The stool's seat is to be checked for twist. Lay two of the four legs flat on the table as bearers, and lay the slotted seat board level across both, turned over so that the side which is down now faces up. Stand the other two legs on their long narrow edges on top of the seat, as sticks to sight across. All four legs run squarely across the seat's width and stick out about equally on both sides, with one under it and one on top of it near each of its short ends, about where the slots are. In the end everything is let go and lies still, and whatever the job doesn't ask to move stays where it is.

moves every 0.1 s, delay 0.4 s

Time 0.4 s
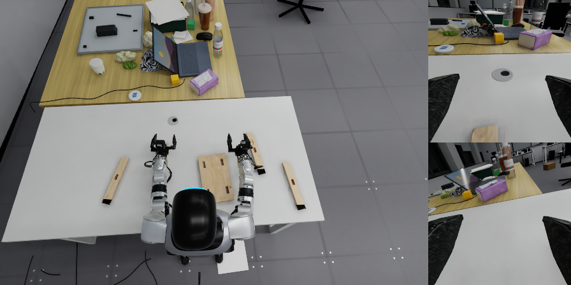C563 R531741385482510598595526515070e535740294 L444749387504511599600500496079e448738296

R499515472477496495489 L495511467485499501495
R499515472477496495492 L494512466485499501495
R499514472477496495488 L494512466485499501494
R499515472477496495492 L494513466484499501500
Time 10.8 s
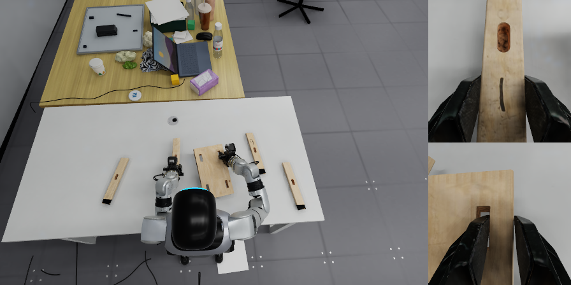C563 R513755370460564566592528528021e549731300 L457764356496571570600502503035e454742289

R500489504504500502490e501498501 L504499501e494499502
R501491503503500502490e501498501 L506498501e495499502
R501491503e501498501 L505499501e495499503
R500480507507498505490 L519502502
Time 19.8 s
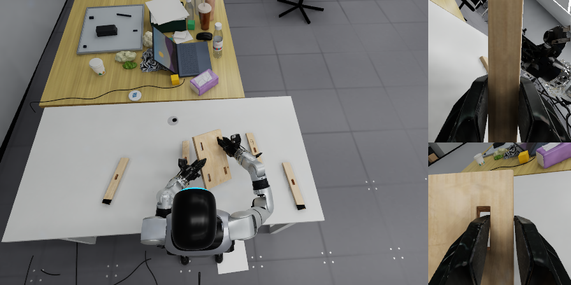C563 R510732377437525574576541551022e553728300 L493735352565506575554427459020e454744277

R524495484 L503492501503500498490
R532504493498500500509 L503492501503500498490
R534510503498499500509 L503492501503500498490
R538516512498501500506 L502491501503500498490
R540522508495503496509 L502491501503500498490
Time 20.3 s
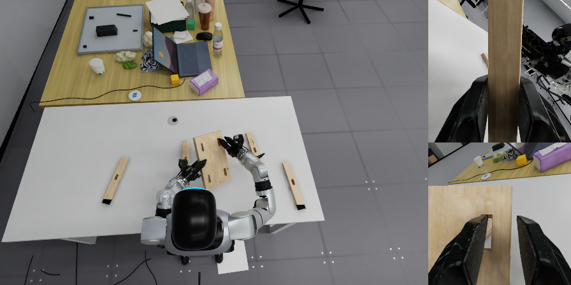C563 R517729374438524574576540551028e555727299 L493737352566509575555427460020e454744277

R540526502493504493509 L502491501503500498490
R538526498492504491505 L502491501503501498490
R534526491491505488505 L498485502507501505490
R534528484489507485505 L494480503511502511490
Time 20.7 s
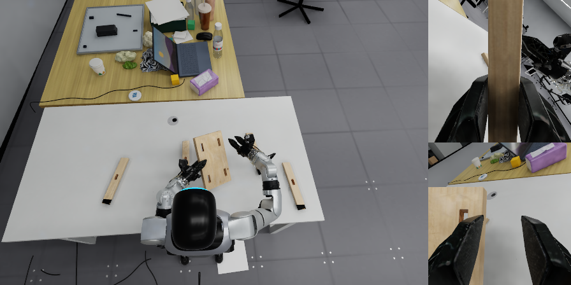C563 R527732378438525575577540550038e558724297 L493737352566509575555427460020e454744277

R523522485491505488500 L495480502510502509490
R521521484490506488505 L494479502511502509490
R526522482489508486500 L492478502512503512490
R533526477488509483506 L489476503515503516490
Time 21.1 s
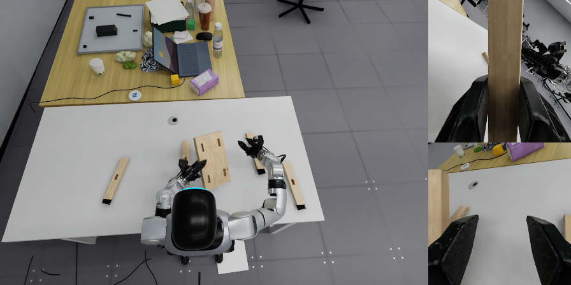C563 R539740376447539575584533542046e561721296 L492736352566512574560433457020e452743279

R532527476488509483500 L489476503515503516490
R534526476488509482507 L489478503514502516490
R534527476487509481505 L487478504514502517490
R529532480489508485500 L487479504515502517490
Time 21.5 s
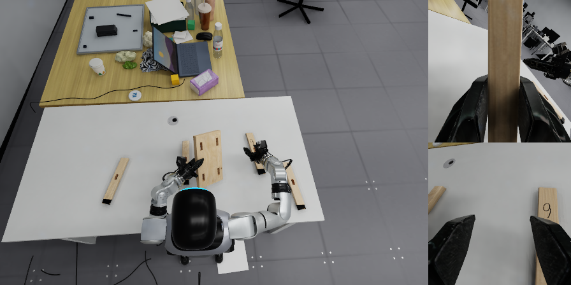C563 R548747370462556574593520532053e564719291 L488731352567516573570452447020e445741284

R524538483491506488500 L487481504515502517490
R517529488494504493500 L487483505515502516490
R512517492496503496500 L486484507515501517490
R508509494497502498500 L486487507515501518490
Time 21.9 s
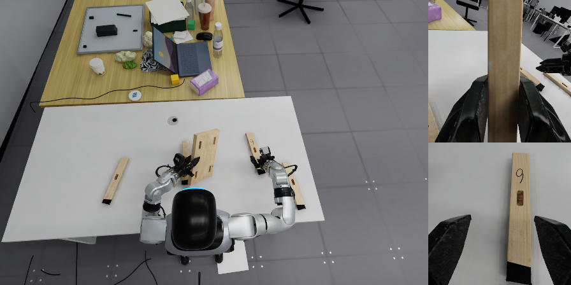C563 R556754364479568570597506523058e566718288 L484728352565522572575473440020e439738288

R507508494497502498500 L487487507516501517490
R507507494497502499500 L486489507516501517490
R506507494497502499500 L486488508518501517490e477480500
R506507494497501499500 L486489508518501517490e478479498
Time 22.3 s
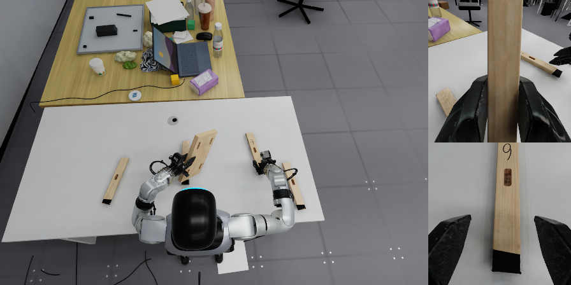C563 R559760363483571569598502521058e565719287 L480726352564528572575498434020e431733291

R506507494497501499500 L485490509518501517490
R506507494497501499500 L487492508518501516490
R507506494497502499500 L486495509518501517490
R507506494497502499500 L485496510519501518490
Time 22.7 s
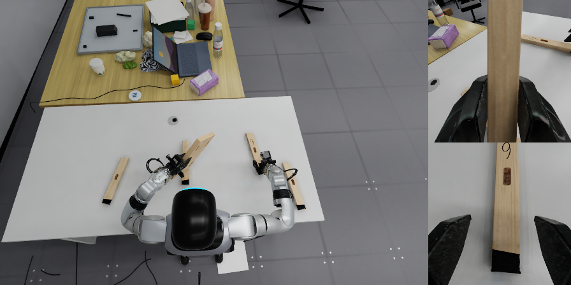C563 R559760363484571569598502521058e565719287 L475727353559534573569527432020e423727289

R505505495 L485497510519501519490
R505504496 L484499510519501519490
R505504496 L484500510519501519490
R504504496 L485502511519502519490
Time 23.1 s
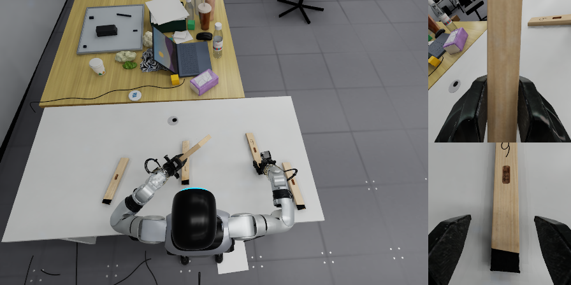C563 R559761362484572568598502521058e565719287 L471730353554537575558549434020e418721286

R504503496 L485502511520502519490
R504503496 L484504511520502519490
R504503496 L484505510520502520490
R504503497 L486504511519502519490
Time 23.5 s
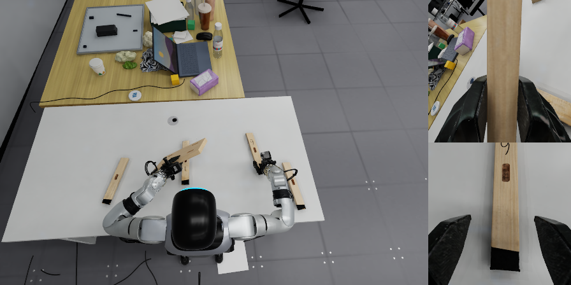C563 R559761362484572568598502520058e565719287 L466735353549540578544566439020e415718284

R504503496 L488502510518502517490
R504503496 L489500510516502514490
R504503497 L492493509513501509490
R504503497 L493491509511501507490
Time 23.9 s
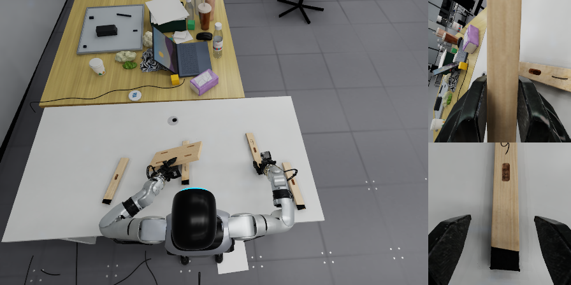C563 R559761362484572568598502520058e565719287 L462742354543539581525581448020e414716282

R504503496 L494491509511500507490
R504503496 L493492510512500508490
R504503497 L493492510512500507490
R504503497 L493491510512501507490
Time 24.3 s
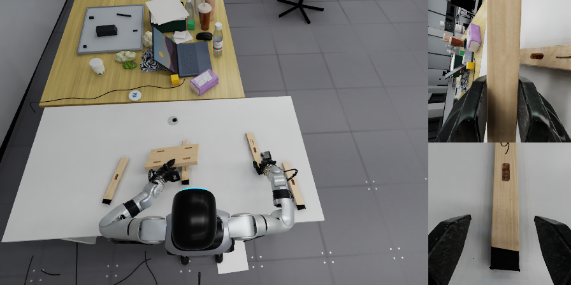C563 R559761362485572568598502520058e565719287 L459746354540539583513587453020e414716282

R504503496 L495491509511501507490
R504503496 L496489509510501505490
R504503497 L497487509509500503490
R504503497 L498484510509500501490
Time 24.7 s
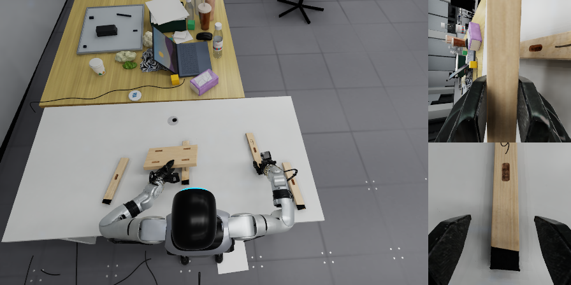C563 R559761362485572568598502520058e565719287 L458748355538538584506590457020e414716282

R504503496 L498484509508500501490
R504503497 L498484509508500501490
R504503497 L498484509508500501490
R504503497 L498484509508499501490
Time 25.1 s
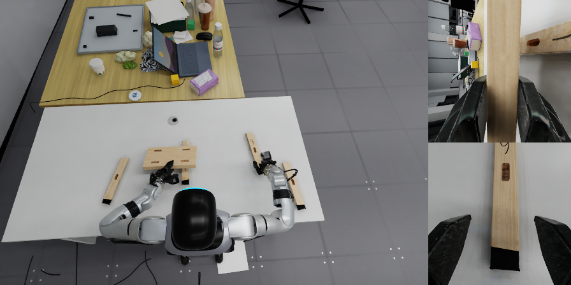C563 R559761362485572568598502520058e565719287 L457750354538538585502591458020e414717282

R504503497 L498484509508499501490
R504503497 L498484509508499501490
R504503497 L499484509508500501490
R504502497 L499483509508500501490
R503502497 L499486508507500500490
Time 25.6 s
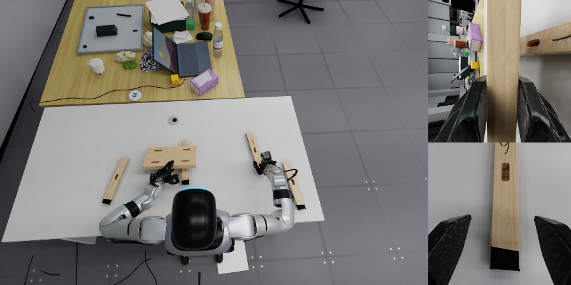C563 R559761362485572568598502520058e565719287 L457750355537538585502591458020e414717282

R503502497 L499486508506500500490
R503502497 L499486507506500500490
R503502497 L498487507506500501490
R503502497 L499487507506500501490
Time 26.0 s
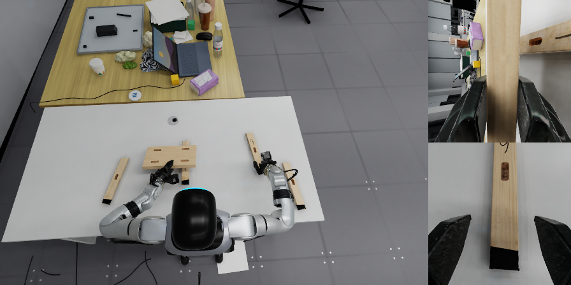C563 R560761362485572567598502520058e565719287 L457749355537537585502592460020e414717282

R503501498 L498488507505500501490
R503501498 L498488507505500501490
R503501498 L499488507505500500490
R503501498 L499487507505500500490
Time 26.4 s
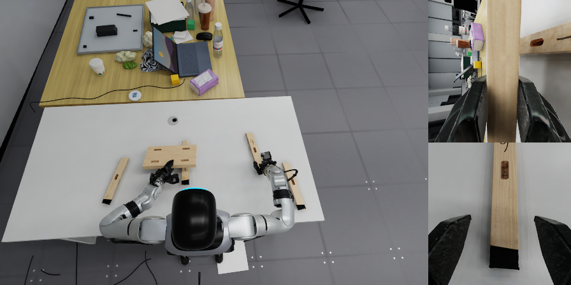C563 R560761362485573567598502520058e565719287 L457749355537536585502592460020e414717282

R503501499 L498487507505499500490
R503501499 L498488507505499500490
R502501499 L498488507505499500490
R502501499 L498488507505500500490
R502501499 L498488507505500501490
L498488507505500500490
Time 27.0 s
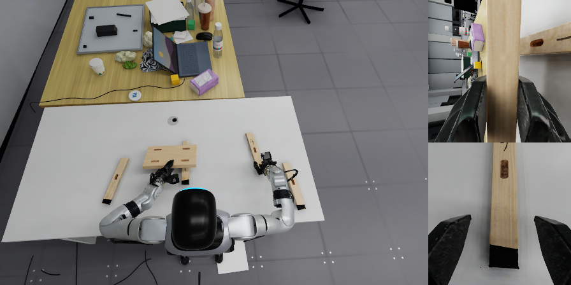C563 R560761362485573567598502520058e565719287 L457749355537536585502592460020e414717282

R501501499 L497489507505499501490
R502500499 L497489508505499501490
R500510507 L497489508505499501490
R498518513 L498488507505499500490
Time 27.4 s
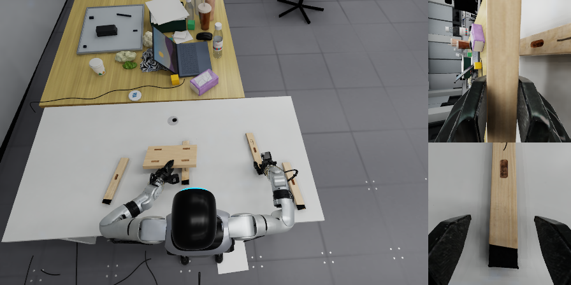C563 R560762361485573567598502520058e565719287 L457749355538536585502592460020e414717282

R499518513 L498488507505500500490
R499518510 L498488507505500500490
R499516510500499499500 L499489507505500500490
R497514511 L497489507505499501490
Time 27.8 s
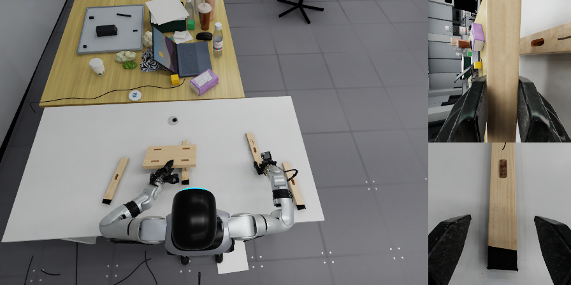C563 R560764364486572568598502519058e564720288 L457749355537536585502592460020e414717282

R499510507 L497489508505499501490
R498508506 L498488507505499500490
R498507506 L499488507505499500490
R497507507 L499488507505499500490
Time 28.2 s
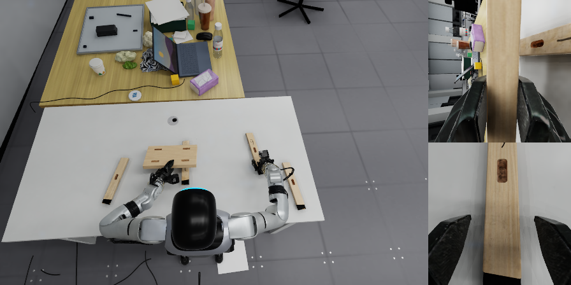C563 R559769368486572568598501519058e562723293 L457749355538536585502592460020e414717282

R497507506 L499488507505500500490
R496507506 L499488507505500500490
R497506506 L499489506505500500490
R497505504 L498489507505499501490
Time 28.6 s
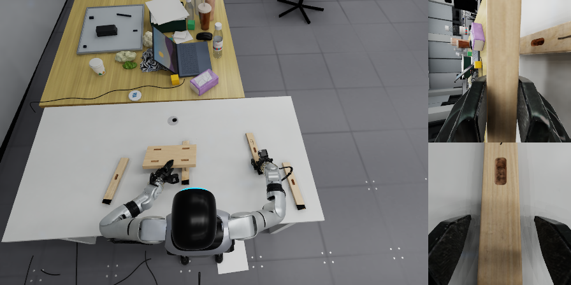C563 R559772370486572567598501519058e559724296 L457749355537536586502592460020e414717282

R497503502 L498489507505499501490
R497501501500499500460 L498489507505499501490
R496500501499499500460 L500488506505500500490
R496500501499499500460 L500488506505501500490
